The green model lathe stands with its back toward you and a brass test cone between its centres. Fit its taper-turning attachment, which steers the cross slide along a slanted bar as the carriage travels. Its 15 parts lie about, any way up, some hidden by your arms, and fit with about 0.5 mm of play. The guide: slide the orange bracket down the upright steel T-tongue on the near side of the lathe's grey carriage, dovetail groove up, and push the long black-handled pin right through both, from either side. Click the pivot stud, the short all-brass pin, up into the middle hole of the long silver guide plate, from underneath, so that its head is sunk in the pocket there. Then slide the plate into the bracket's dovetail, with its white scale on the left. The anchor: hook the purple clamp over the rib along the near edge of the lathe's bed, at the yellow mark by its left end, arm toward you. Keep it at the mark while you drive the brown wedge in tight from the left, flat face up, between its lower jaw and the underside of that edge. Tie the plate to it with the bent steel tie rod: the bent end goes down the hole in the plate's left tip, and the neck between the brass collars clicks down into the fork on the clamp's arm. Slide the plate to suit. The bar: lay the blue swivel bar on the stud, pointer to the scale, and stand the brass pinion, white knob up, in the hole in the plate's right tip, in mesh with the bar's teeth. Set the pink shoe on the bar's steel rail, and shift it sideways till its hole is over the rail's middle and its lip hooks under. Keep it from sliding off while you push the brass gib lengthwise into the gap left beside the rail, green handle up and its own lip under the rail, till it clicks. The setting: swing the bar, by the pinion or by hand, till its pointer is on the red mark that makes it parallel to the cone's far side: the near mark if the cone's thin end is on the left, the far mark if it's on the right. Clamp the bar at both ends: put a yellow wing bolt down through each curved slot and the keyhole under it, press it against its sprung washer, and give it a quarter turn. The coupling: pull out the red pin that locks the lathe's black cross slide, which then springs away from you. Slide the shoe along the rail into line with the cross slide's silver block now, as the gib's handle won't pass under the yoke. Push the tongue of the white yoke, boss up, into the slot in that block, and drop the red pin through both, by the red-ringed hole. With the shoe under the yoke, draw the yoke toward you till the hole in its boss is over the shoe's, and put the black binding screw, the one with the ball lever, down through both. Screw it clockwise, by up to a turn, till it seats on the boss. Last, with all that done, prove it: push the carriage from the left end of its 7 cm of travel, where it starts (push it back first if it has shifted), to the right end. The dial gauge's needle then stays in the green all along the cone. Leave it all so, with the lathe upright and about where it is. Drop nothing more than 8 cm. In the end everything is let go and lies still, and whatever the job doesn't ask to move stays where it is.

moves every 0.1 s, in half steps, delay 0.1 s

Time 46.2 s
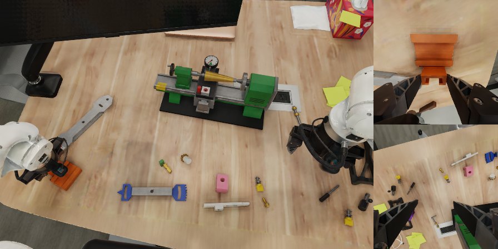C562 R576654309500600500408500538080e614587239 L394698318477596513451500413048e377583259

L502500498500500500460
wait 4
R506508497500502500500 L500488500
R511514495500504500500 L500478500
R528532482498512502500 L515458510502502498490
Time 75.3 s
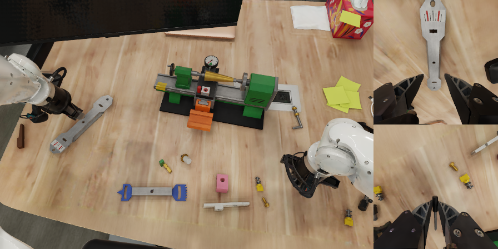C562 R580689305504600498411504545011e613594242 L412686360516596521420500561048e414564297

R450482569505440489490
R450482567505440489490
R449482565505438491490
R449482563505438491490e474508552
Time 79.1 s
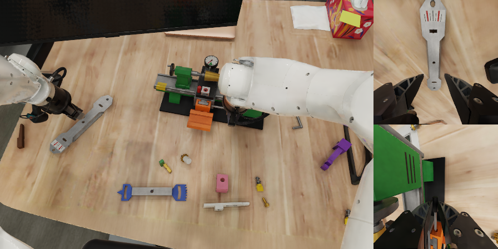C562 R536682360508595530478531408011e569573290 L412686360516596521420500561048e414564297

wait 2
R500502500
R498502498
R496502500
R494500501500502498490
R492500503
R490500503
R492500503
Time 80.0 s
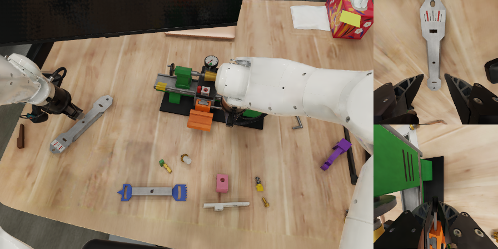C562 R535682360509595529477531408011e568573290 L412686360516596521420500561048e414564297

R492500503
R490500503
R490500503e484492504
R488500503e482492504
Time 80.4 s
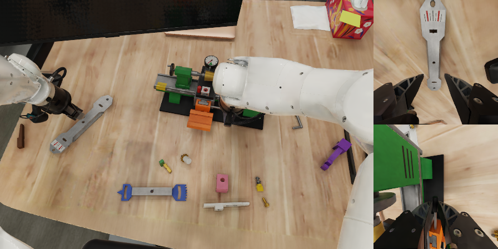C562 R534683360509595529476530408011e567574291 L412686360516596521420500561048e414564297

R500500500500500500490
hold
hold
hold
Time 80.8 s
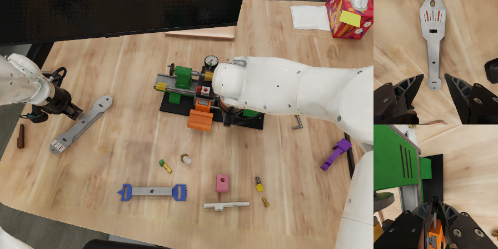C562 R534683360509595529476530408011e565573291 L412686360516596521420500561048e414564297

hold
R500498502
R500496504
R500496504500498500490
R499496504
R497496504
R495498505
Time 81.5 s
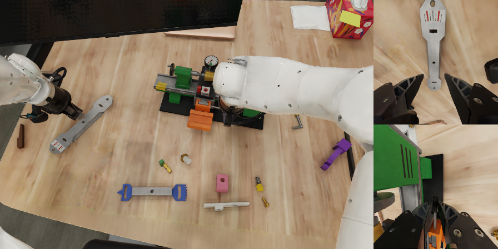C562 R534683360509595528477530407011e565573291 L412686360516596521420500561048e414564297

R493498505
R489498505
R485498506
R500500500500500500490
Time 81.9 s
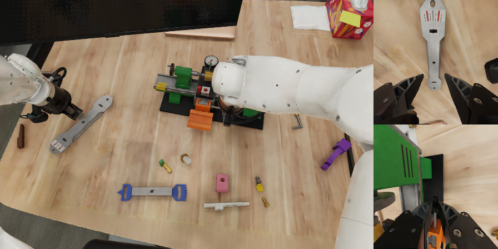C562 R534683360510595528476530407011e565573291 L412686360516596521420500561048e414564297

hold
hold
hold
hold
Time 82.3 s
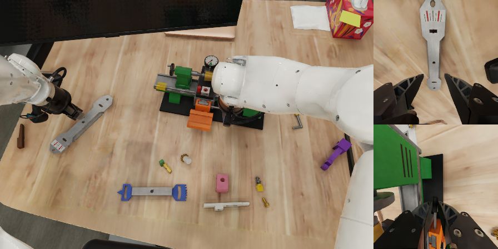C562 R534683360510596528476530407011e565573291 L412686360516596521420500561048e414564297

R499498504
R497498508
R493498509
R491498509
R491498507
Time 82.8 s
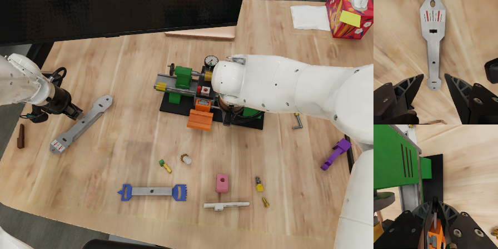C562 R533683360510596527476529407011e564573291 L412686360516596521420500561048e414564297

R493498507
R493500505
R493500505
R491498505e484494504
R491498507e482492504
R491496507
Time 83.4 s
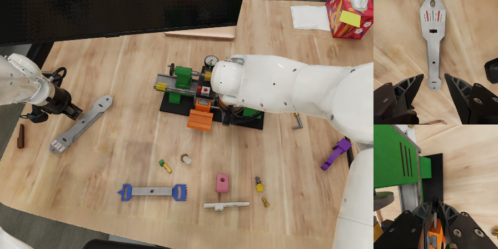C562 R533683360510596527476529407011e563573292 L412686360516596521420500561048e414564297

R491498507
R491498507
R491496505
R491496505
R491496505
R491496505
R491496505
R489496507
R489496507
R489496507
R489496505
R491496505
R491496505
R493496505e488496501
R495496505e488496501
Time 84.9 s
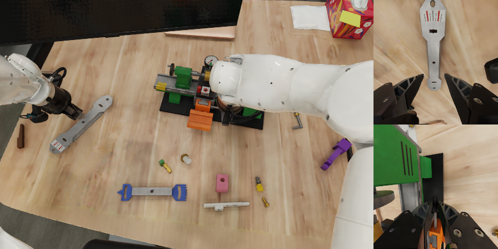C562 R533683360510596527476529407011e562572292 L412686360516596521420500561048e414564297

R500500500500500500490
hold
hold
hold
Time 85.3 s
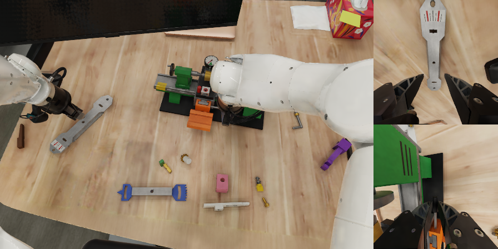C562 R533683360510596527476529407011e561571292 L412686360516596521420500561048e414564297

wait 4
R500498502500500500514
R502498504500500500509
R512498503502500500506
R522500497
R526502495
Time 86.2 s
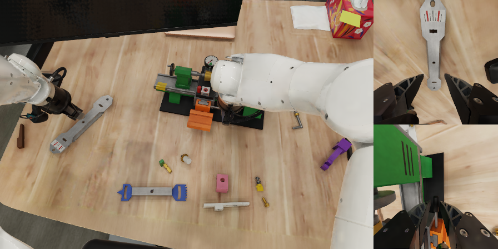C562 R533683361509596528476529407020e561571292 L412686360516596521420500561048e414564297

R518500498
R516500500
R518500498
R522502495
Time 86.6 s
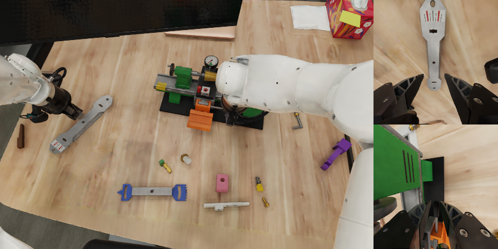C562 R536683360510596528476530408020e563570291 L412686360516596521420500561048e414564297

R520502498
R518500500
R510500499500500498481
R506500499498500498481
